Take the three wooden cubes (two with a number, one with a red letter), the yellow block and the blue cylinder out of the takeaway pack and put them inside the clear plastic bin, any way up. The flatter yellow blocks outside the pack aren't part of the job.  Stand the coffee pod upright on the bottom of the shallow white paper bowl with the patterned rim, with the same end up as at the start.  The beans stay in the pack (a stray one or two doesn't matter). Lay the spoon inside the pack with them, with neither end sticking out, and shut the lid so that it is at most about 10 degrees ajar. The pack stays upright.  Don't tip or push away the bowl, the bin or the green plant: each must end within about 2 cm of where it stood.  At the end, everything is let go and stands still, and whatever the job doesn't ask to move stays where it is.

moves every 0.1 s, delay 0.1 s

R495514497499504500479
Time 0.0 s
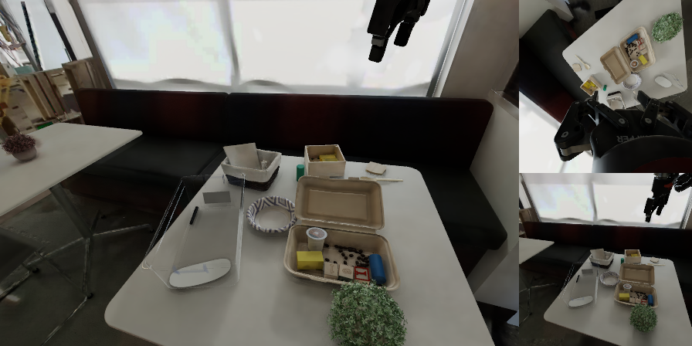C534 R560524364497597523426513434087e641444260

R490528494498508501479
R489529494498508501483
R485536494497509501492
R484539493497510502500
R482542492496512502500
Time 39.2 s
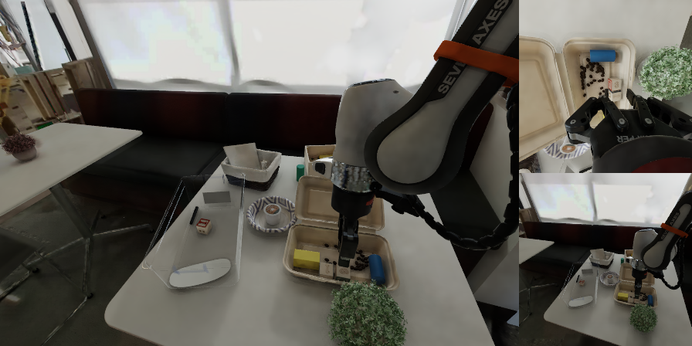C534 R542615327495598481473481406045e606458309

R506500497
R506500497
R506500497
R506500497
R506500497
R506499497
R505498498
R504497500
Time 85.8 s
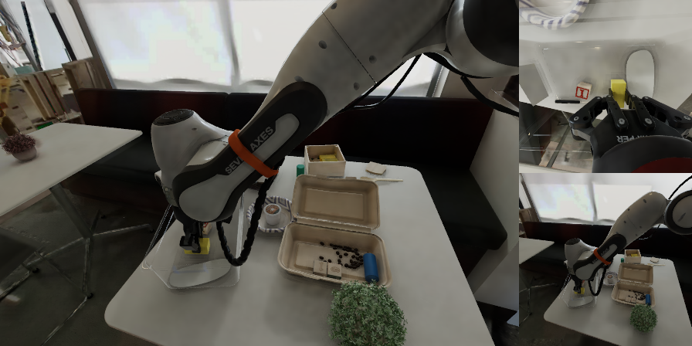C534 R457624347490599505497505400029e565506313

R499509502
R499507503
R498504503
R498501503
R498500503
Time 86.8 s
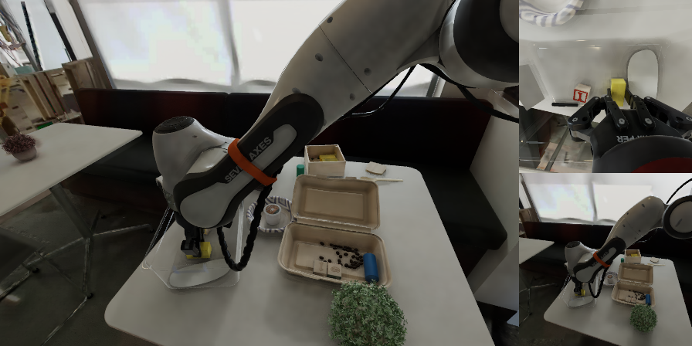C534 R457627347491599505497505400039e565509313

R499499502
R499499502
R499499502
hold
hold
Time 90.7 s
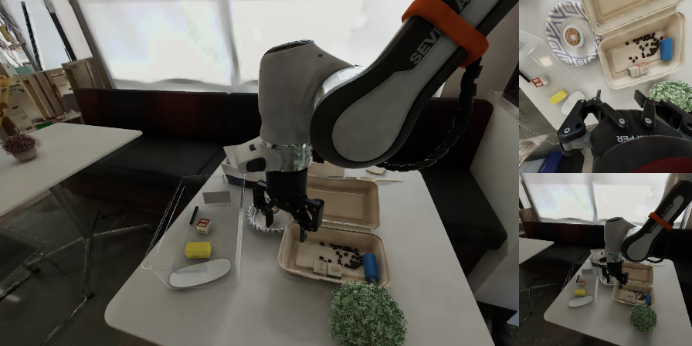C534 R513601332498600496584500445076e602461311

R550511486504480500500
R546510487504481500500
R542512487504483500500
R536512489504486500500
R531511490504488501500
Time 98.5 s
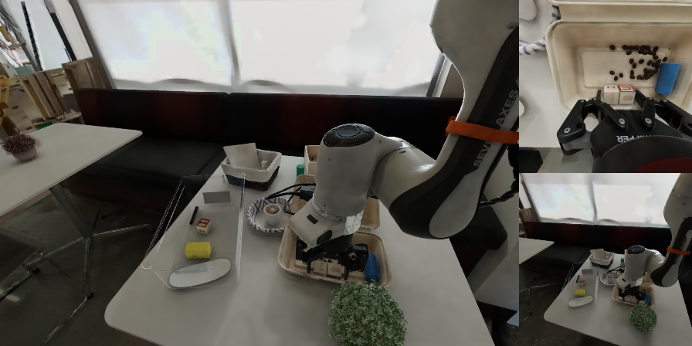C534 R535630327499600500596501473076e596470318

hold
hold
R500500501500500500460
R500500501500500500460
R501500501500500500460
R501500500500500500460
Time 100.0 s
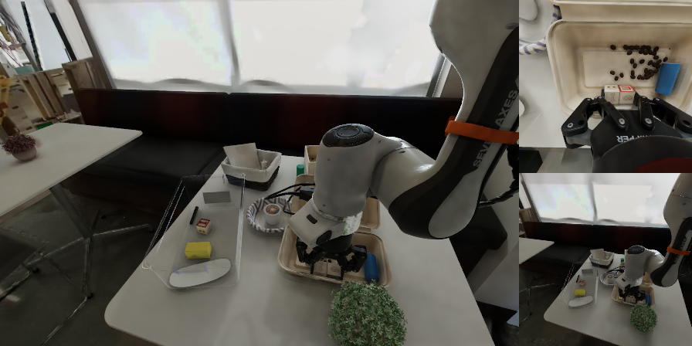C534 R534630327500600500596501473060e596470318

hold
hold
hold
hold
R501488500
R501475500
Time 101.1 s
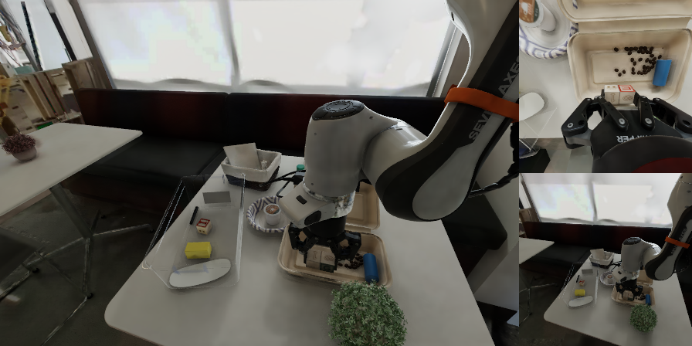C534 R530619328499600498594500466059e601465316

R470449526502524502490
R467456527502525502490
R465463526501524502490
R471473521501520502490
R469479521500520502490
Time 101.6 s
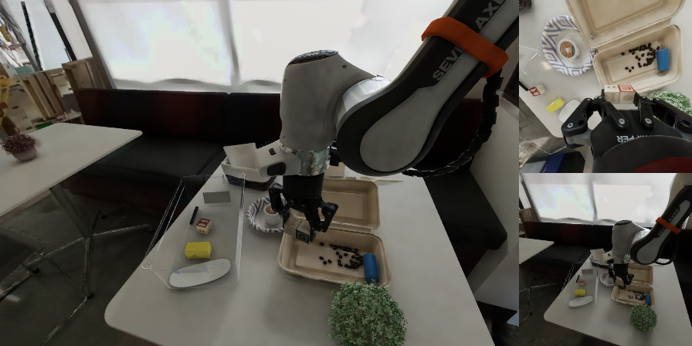C534 R518603337497600499580502441059e604461311

R466483522500521502490
R468487521500518501490
R464492524500519501490
R461496526499520502490
R463499524499519502490
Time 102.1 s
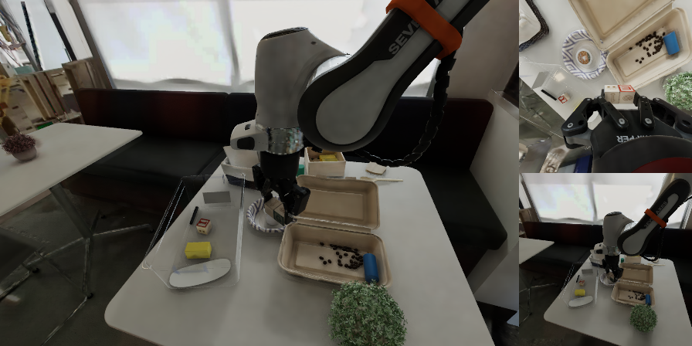C534 R507597344495600501564504423059e600463312

R461501526499519502490
R459503528499520502490
R460503527499519502490
R458503528500519502490
R456503529500520502490
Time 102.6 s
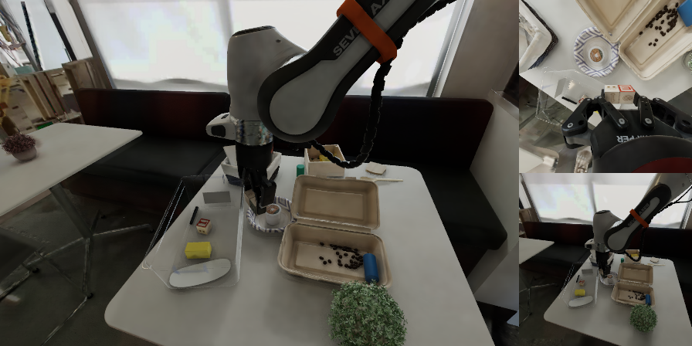C534 R495596352493600502543505410059e594469315

R459503527500519502490
R458505528499520502490
R457508530499522502490
R463508527500519501490
R464516527500519502490
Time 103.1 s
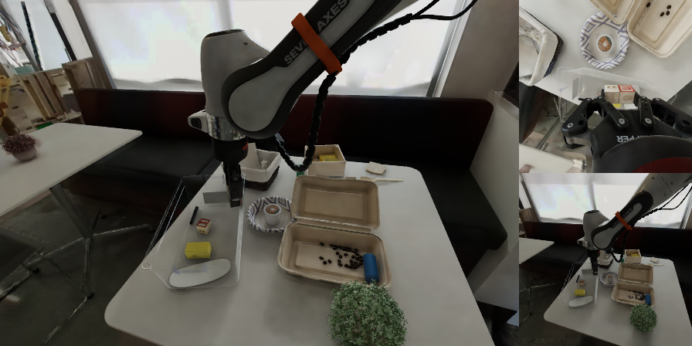C534 R481596361492600503519505402059e585479318

R463524526500520502490
R471521521500515501490
R476530518500510501490
R481537515501505501490
R483544515
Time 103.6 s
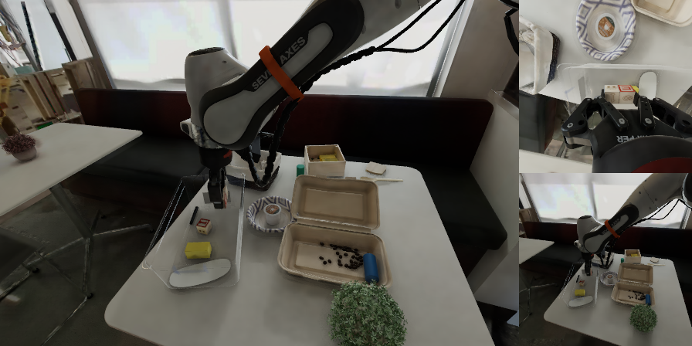C534 R472604366491600504501504400059e577490319

R486535514
R488535512
R490533512
R491531511503500502490
R492522511503500502490
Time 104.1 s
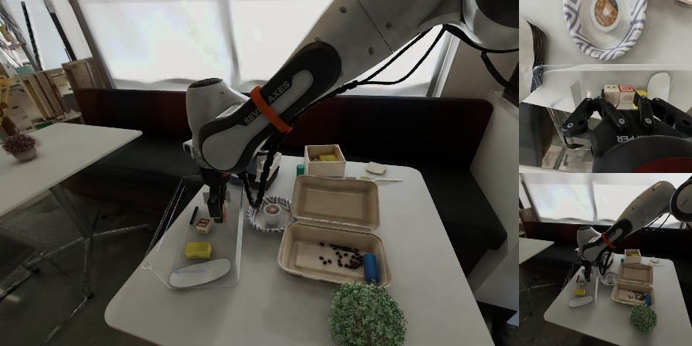C534 R470617367493600502499502400059e573501321

R492520511503500502490
R492517511504499502490
R492516511504499502490
R493515510504499502490
R493513510504499502490
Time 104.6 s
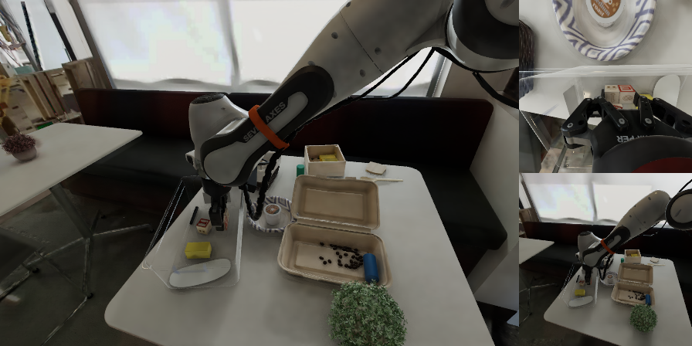C534 R470625367493600501498501400059e572507321

R494512511504499502490
R494512511504499502490
R494512511504499502490
R494510510504499502490
R494507510504498502490
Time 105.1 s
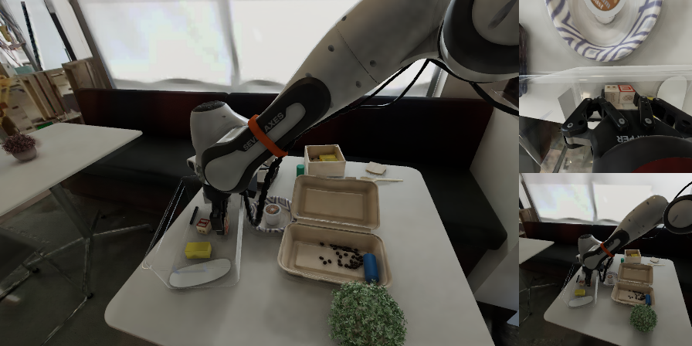C534 R470628367493600501497501400059e571510321

R494504510504498502490
R495503511505498502490
R495502510505498502490
R496502510504498502516
R496502510504498502516
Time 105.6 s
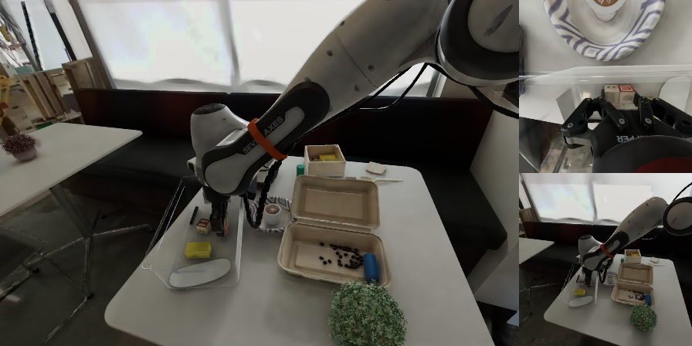C534 R469629368492600501498501400059e570511321

R496502510504498502516
R496502510504498502510
R496502509504498502500
R496502509504498502500
R497503508503499501500
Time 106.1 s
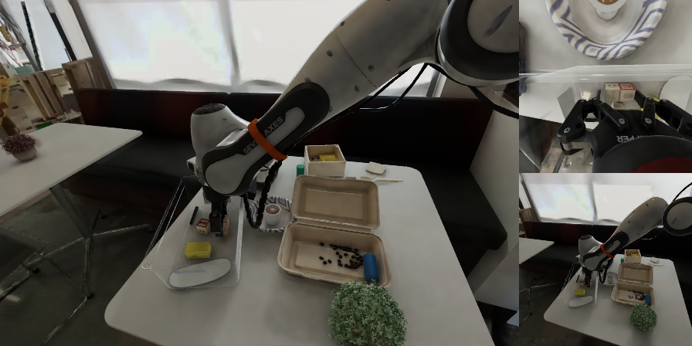C534 R469629368492600502498502400076e570511321

R498503506503499501500
R498502506503499501500
R498502506503499501500
R498502505
R498502505
R498502505
R498502505
R498502506
R499502504
R499501503
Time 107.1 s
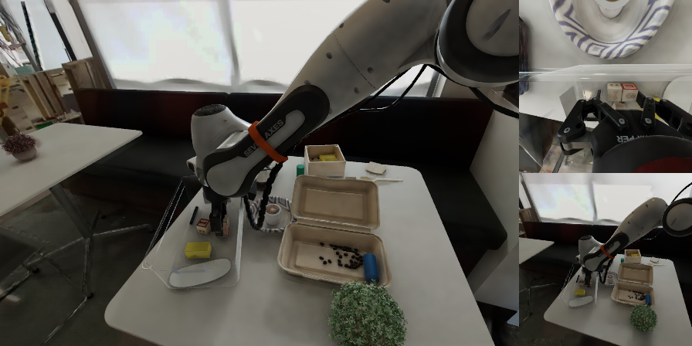C534 R469630369491600504498504400076e570511321

R499500502
R499500502
R499500502
R499500502
R499500502
R499500502
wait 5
R500488500
R500476500
R501464499
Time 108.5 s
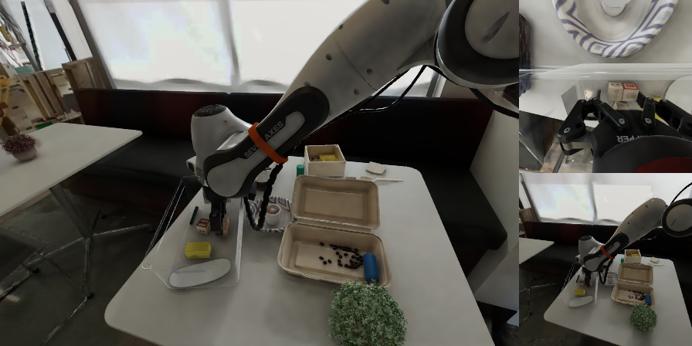C534 R468629370490599505499505400076e570511321

R503454498
R509441493498501498500
R516433488496503496500
R537434478495505495500
R555440470494506495500
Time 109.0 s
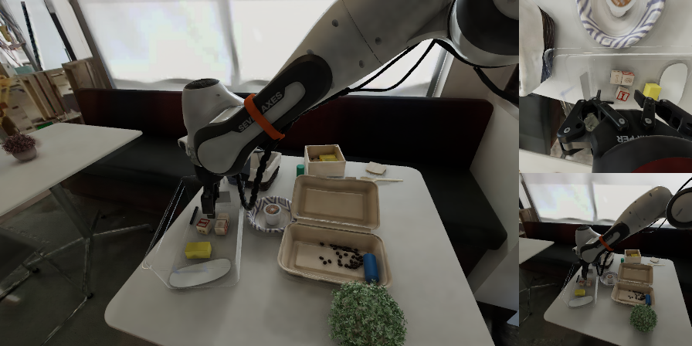C534 R465613373488599508497508400076e572503320

R554459470495505495500
R560475467495504495500
R561486465495504496500
R562492463495504497500
R552493468496503498500
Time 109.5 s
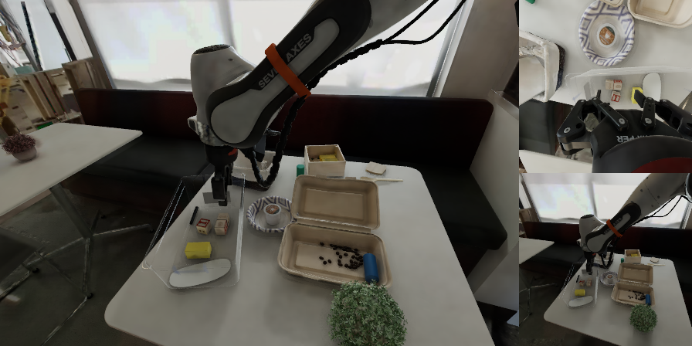C534 R478602368492600506493506400076e579486318

R553492469497503498500
R554492468497503499500
R558492465497504499500
R549492470497503499500
R551492469497503499500
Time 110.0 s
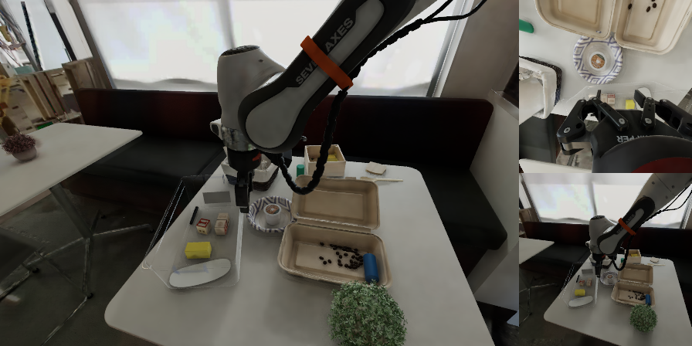C534 R492603362494600505490505401076e586475316

R553492469497504499500
R557494466497504499500
R549493471498504499500
R550494470498504499500
R552494470498504499500
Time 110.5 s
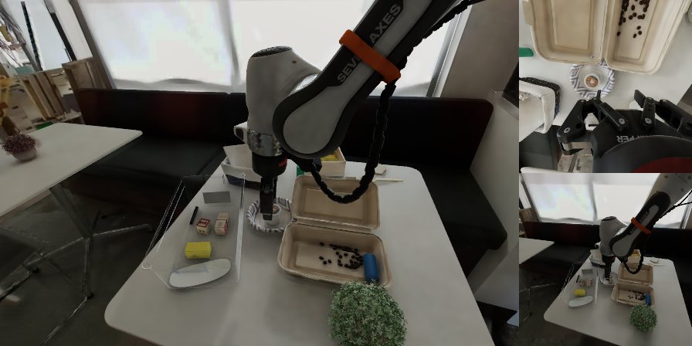C534 R505604355495600504487503401076e593468312

R556496468498504498500
R548495472498503499500
R549495472498503499500
R551495471498504499500
R556497469498504499500
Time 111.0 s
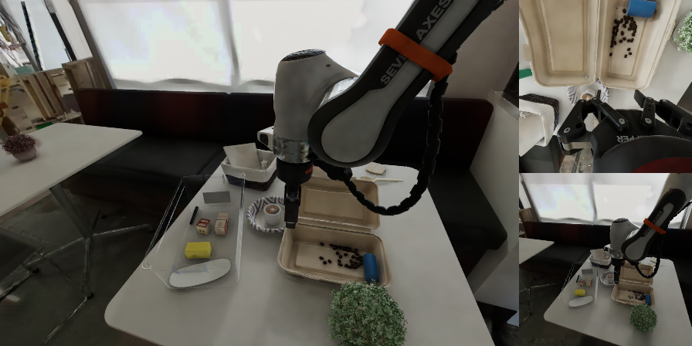C534 R518605349496600503484502401076e598462309

R547496473499503499500
R548496473499503499500
R550496472499504499500
R555497470499504498500
R547496475499503499500
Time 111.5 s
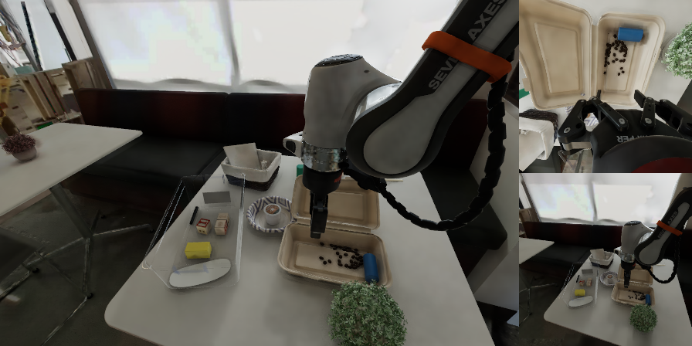C534 R531607343497600502481501402076e602458305

R548496474499503499500
R550496474499504499500
R555498472499503498500
R547496476
R545498477500502499500
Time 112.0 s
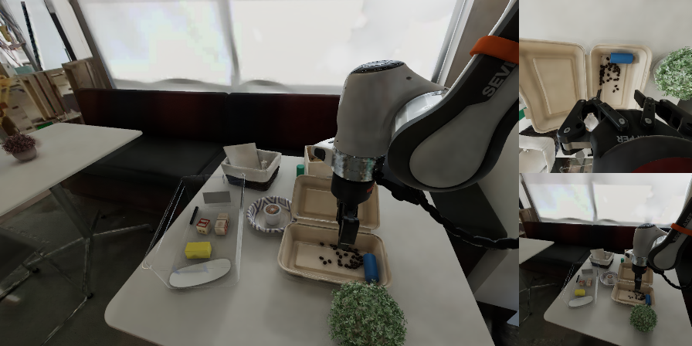C534 R545609337499600500476500403076e606454301

R541499479
R539501480
R537501482500501499500
R530498487
R524500491
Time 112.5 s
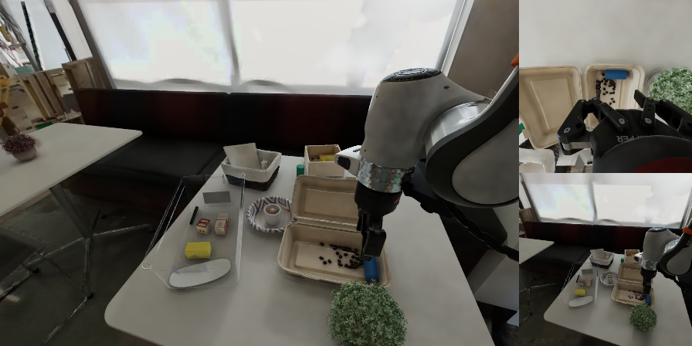C534 R554612331499600499474499403076e609453299

R519502494
R516504495
R514507494
R511509491
R510510490
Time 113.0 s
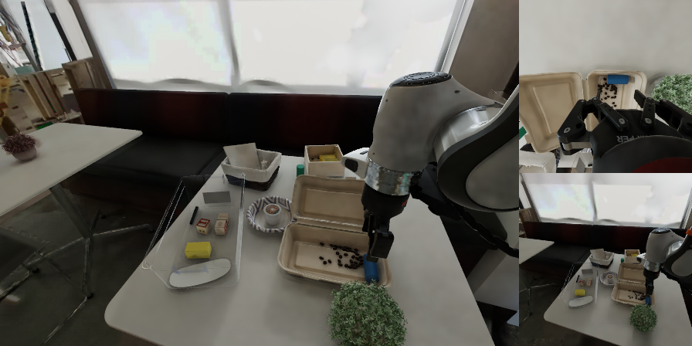C534 R557613332499600500475500403076e609453300

R510511490
R509508491
R508505492
R507502493
R507500494
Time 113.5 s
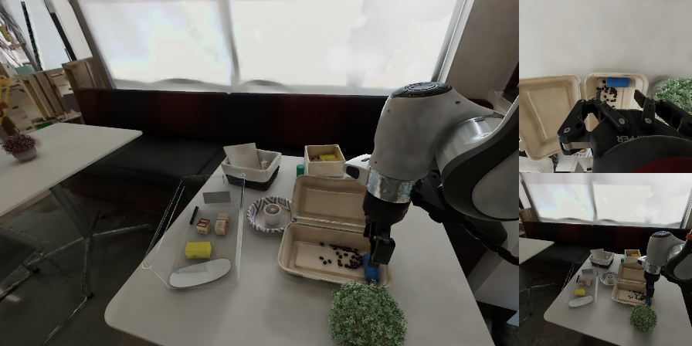C534 R558616331499600500475500403076e607454302

R507499494
R507499494
R507499494
R507499494
R507499494
R506499495
R504498497
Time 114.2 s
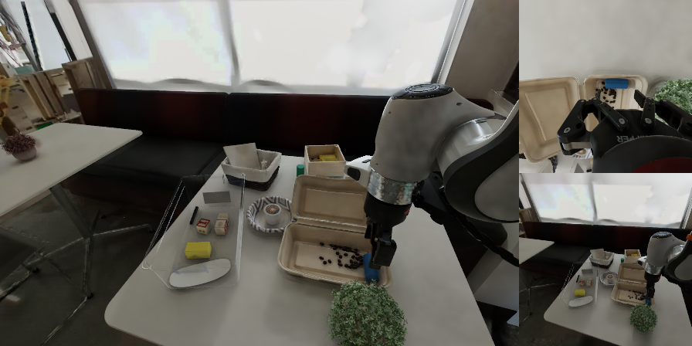C534 R559617330499600500475499403076e607455302

R503497499
R502497500
R502497500
R502497500
R501497500
R501497500
R501497500
R501497500
R501497500
R501497501
R501497501
R501497501
R501498500
